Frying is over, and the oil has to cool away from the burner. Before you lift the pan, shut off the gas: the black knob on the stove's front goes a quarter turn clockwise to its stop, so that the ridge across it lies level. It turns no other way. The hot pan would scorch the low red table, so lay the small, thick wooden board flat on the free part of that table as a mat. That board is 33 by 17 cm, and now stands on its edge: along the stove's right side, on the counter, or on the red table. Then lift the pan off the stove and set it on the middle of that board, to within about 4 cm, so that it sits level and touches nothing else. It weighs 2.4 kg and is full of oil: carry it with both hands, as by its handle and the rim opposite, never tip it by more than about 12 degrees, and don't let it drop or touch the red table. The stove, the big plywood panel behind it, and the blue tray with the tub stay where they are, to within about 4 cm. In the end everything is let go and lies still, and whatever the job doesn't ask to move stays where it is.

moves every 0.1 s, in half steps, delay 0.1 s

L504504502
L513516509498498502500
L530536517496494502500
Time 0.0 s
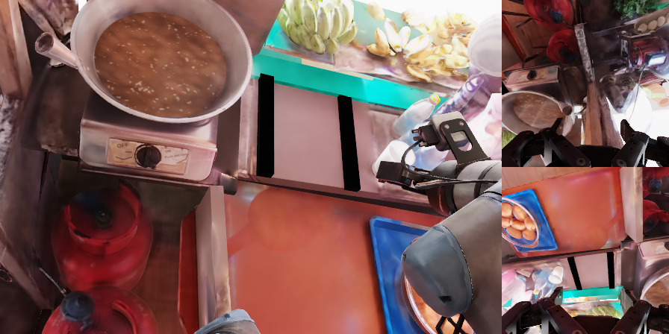C558 R602639329509588547402500520087 L425636363512587548403501523088

L551562527494492505500
L573586533493488507500
L594610537493486511500
L614632537495482513500
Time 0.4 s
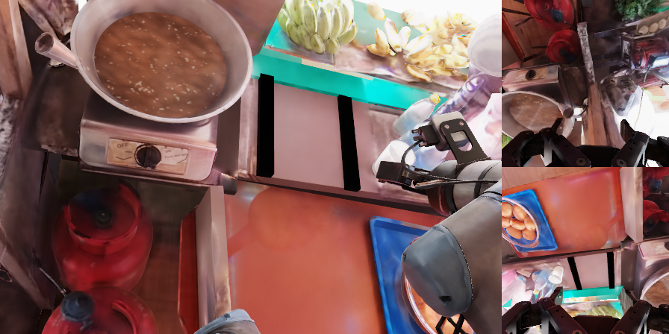C558 R602639329509588547402500520087 L432644367509588546402500519088

L634648531497480514500
L649662522504480516500
L660670509510480517500
L666674494516482517500
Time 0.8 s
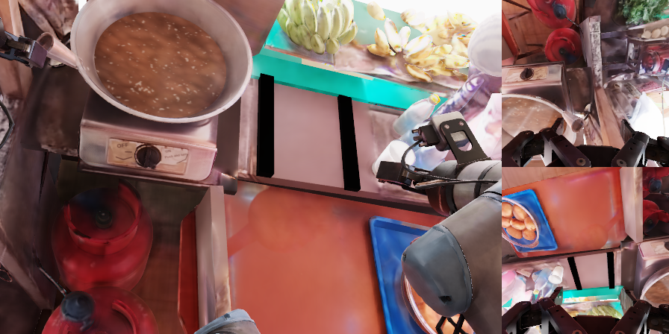C558 R602639329509588547402500520087 L448662371499589546401494511088

L667674478524484516500
L665668462529486513500
L662660448537488509500
L655648435541492504500
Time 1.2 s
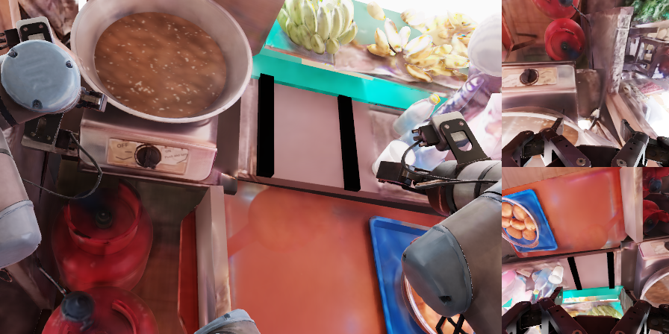C558 R602639329509588547402500520087 L468683368490584554401486503088

L644636426546498498500
L633620419547502491500
L619604416547506487500
L607588418545510484500
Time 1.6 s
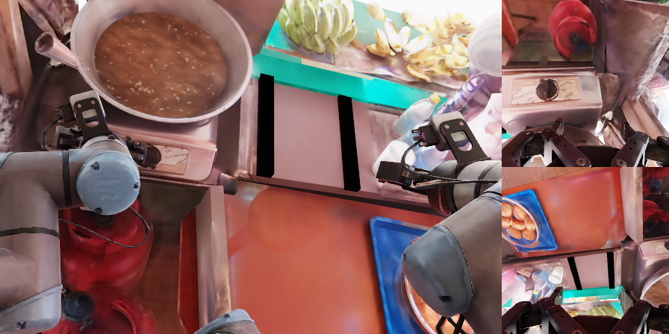C558 R602639329509588547402500520087 L486699359490572568401487499088

L593574419542512480500
L579558426536514478500
L566546433532514479500
L551534447524512482500
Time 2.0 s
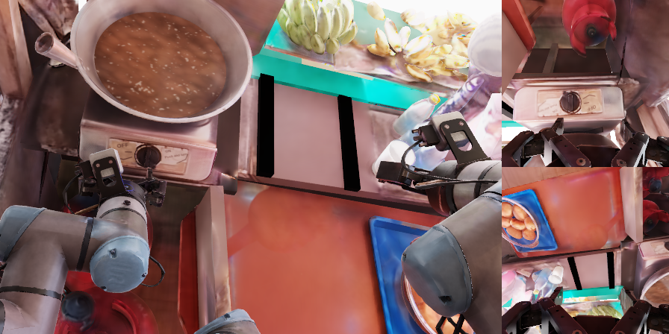C558 R602639329509588547402500520087 L496708350499560580400494503088

L536522460519510486500
L522514474511506491500
L513508485506504495500
L507504491
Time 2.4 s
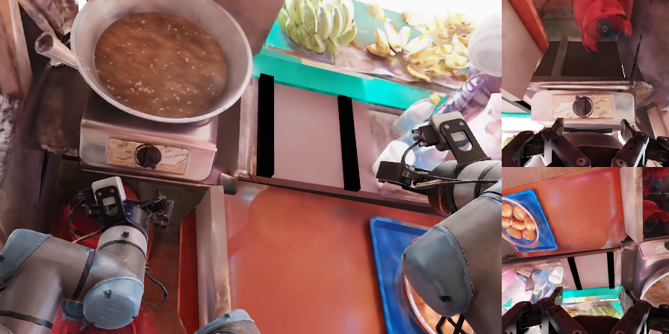C558 R602639329509588547402500520087 L500711346505554584400499506088

L504502496
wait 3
R492512501
R466542505494496503500
R431590509490490505500
